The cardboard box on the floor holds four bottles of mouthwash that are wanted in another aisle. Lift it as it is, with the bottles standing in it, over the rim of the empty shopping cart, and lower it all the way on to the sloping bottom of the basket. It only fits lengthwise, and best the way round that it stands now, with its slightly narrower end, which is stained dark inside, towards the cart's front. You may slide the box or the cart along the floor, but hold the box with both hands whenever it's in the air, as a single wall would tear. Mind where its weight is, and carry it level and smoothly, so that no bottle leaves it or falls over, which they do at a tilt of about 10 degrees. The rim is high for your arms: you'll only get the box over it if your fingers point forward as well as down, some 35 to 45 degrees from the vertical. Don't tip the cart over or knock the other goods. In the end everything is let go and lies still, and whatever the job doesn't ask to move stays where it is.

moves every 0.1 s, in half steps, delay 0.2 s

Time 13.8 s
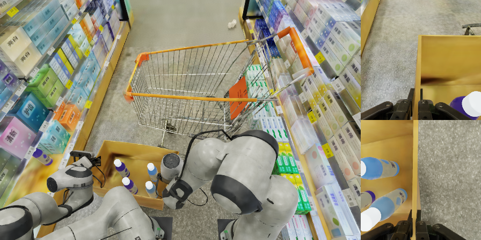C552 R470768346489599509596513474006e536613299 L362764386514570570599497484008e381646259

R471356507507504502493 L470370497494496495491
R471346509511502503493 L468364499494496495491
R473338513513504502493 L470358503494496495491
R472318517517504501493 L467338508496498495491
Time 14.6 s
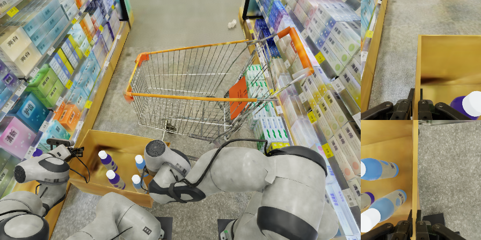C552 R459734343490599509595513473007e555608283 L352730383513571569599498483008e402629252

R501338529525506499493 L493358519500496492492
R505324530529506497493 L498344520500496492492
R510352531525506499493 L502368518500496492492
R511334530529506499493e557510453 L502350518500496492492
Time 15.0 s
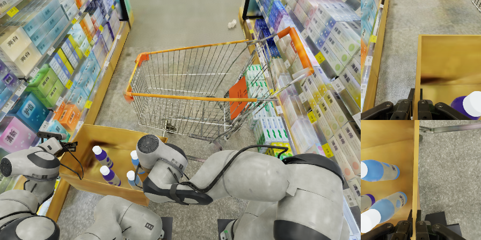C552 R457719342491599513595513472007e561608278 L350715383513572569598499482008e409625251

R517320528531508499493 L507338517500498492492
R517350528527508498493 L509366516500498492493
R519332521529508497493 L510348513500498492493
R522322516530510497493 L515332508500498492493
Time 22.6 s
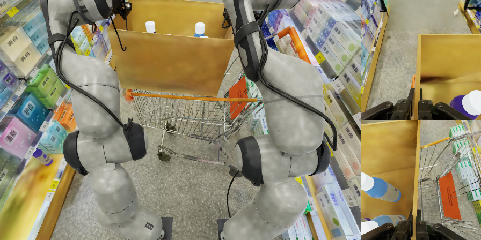C552 R546597429495589544597515480006e556612308 L435593460506575566600500491008e444615319

R552478519515506500494 L552498534508502487492
R550476514515506500494 L553498528508502487492
R550476507514506498494 L553500523508502487492
R551476503514506498494 L554500519507502487492
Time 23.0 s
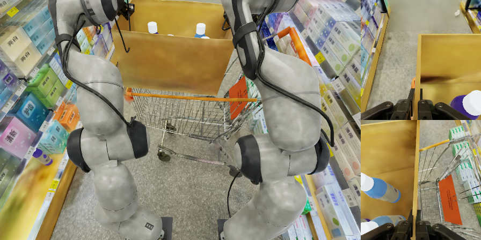C552 R547600433496589545597515479006e556613309 L436596464505574567600501491008e445616321

R550478499514506498494 L553498517507502487492
R551476495514506498494 L552496511507502487492
R548470493514506498494 L550490507507502487492
R547464490514506498494 L547486504507502487492
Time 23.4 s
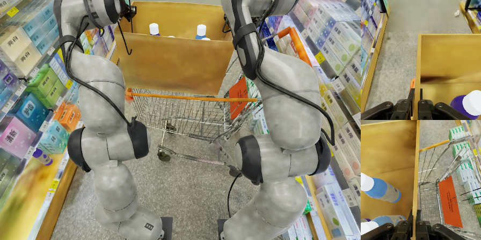C552 R548603436496589545597515479006e556612308 L437599466505574567600501491008e445616321

R545458488514506498494 L547482502507502487492
R543456489514506498494 L544480501507502487492
R543456489514506498494 L544478501507502487492
R543456491513506496494 L542480501507502487492
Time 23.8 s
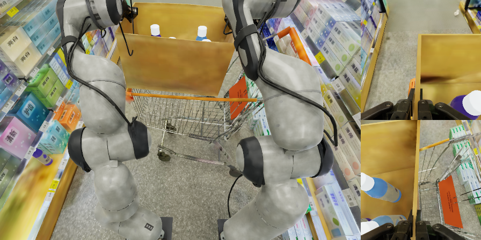C552 R549604436495589545597516479006e557612307 L438600467506574567600501491008e446616321

R541456491513506496494 L542480501507502487492
R541456491513506496494 L542480501507502487492
R541456491513506496494 L542480501507502487492
R541456491513506496494 L542480501507502487492
R541456491513506496494 L542482500507502487492
R537462491512506498494 L537486499505500488492
R527472494510504499494 L527494498501500489492
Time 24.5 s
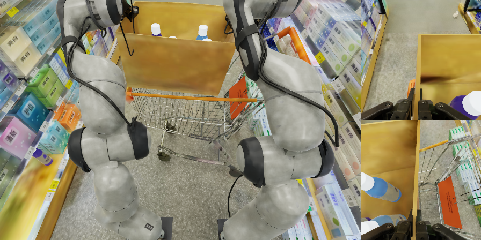C552 R550602435496589546597516479006e557612306 L440598467507573568600500491008e446616320

R514486498506504500494 L512502498500500492492
R505496503 L503506501498498494492
R502498506 L499508503
R500498508 L497508503
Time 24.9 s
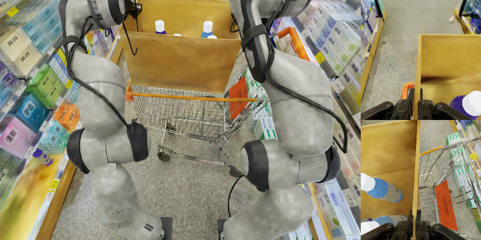C552 R554599434497587550596516478006e558611303 L444596467509571570599497489008e446615319

R502496506 L497506503
R502494506 L497506503
R502492506 L497504503
R502492506 L497504503
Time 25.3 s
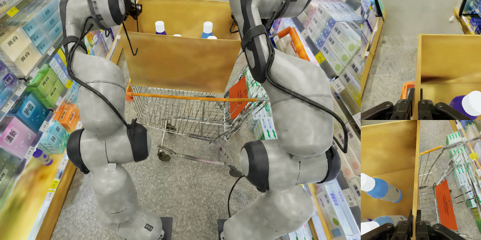C552 R554599434497587549596516478006e558611303 L444597467509571569599497489008e446615319

R502492506 L499504503
R502492506 L499504503
R502492506 L497504503
R501492504 L499504503
R501494504 L499506503
R501496502 L499506503
L499506503
L499506503
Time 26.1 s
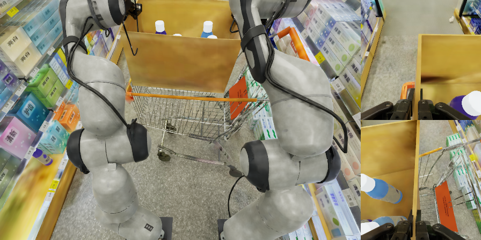C552 R554599434497586550596516478006e558611303 L444596467509571570599497490008e446615319

R501506502 L499518503
R501512502499502498494 L499528504
R501524504497502497494 L500546506496500495491
R504534505 L500560506494500494491
R501542502 L499562503494498495491
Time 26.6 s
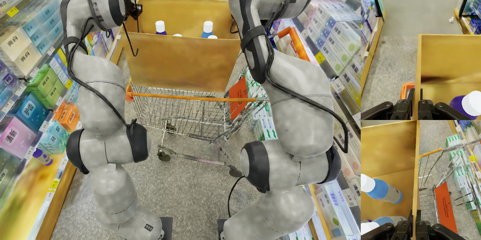C552 R555600435498586551596515478006e559611302 L444599468510571570599496490008e446614318

R498548501 L496560499
R496558495496500501494 L494564495
R493566490 L491570490
R491580486494500502494 L490582488
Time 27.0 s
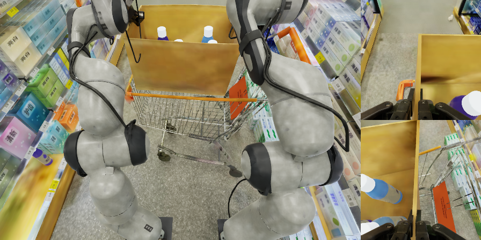C552 R555605437499587550597513478006e559610301 L445606469511572569599494490008e446614315

R491592484490500503494 L490592488
R490582482491500505494 L490580488
R490584482489500505494 L490580488
R490586482487500506494 L491580490
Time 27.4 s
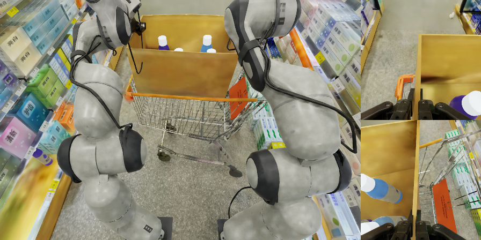C552 R555618437499588547597512479006e561609295 L444620469511572568599494491008e444612310

R490578482487500506494 L491572490
R490582482485500507494 L491576490
R488586483483500507494 L489578491
R488580483483500507494 L489568493
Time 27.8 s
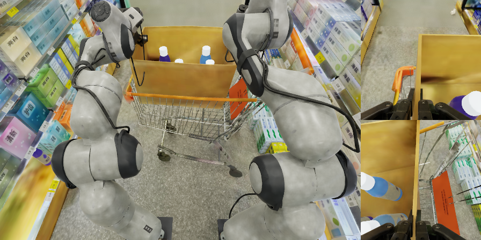C552 R554630437498590544597512479006e562609293 L444631469511573568599493491008e443611307

R488584483484500509494 L489570493501502504491
R487586485482500510494 L490572495
R488574487485500511494 L490562495
R490576487485498513494 L492560496502504506491
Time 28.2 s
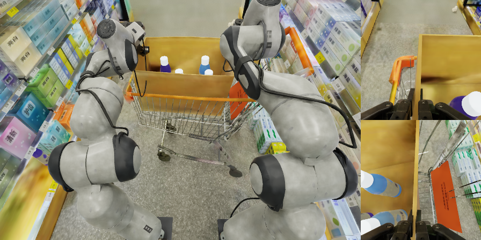C552 R554643436498593538597510479006e562609293 L443645468511573568599493492008e442610305

R493580490486498515494 L494556495504504505491
R493566492488498514494 L495540497504504505492
R498570492488498516494 L499536496502504508492
R500574494491496518494 L503534495503504510492
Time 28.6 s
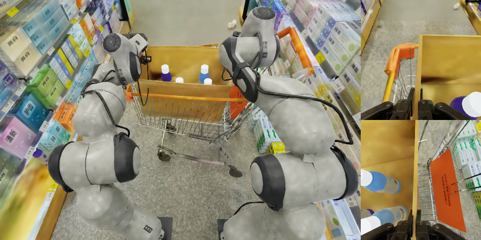C552 R554658435496595532597511478006e562609293 L443658468509573568600495492008e442610304

R501558496493498517494 L501520497503504510492
R501560497495498516494 L504518499503502510492
R503562497495498518494 L506518498504502511492
R501562497497498518494 L506516500504500511492
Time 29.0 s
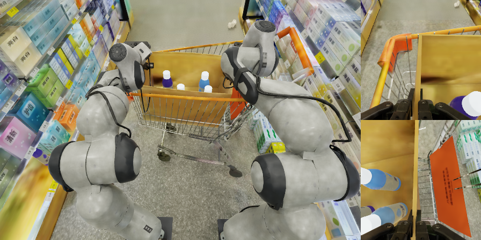C552 R555668434493595529597514478006e563609293 L445665467508573568600498491008e442610304

R503562497497498518494 L506518500504502511492
R501554496498498515494 L504518501505502509492
R497546497498500515494 L503516503504502507491
R495528497500500513494 L499504504504500507491
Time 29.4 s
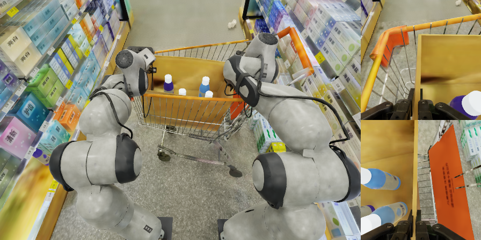C552 R557679434488595529596519479006e563609293 L447671466505572570600502490008e443610304

R493522498499500511494 L498500507502500506491
R491516499499500511494 L497498509502500506491
R492514500499500511494 L497498509
R492510500499498511494 L497496511
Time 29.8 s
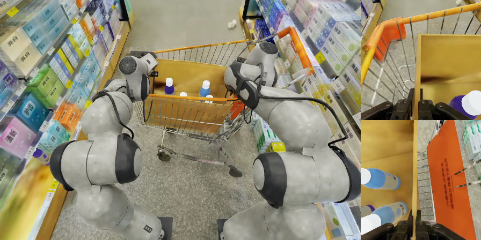C552 R558685433487595530596520479006e563609293 L448675465504571570599504490008e443610304

R492508500499498511494 L495500510
R490510501499498509494 L493504511
R488510502499498509494 L491508511
R489512504499498509494 L491512511
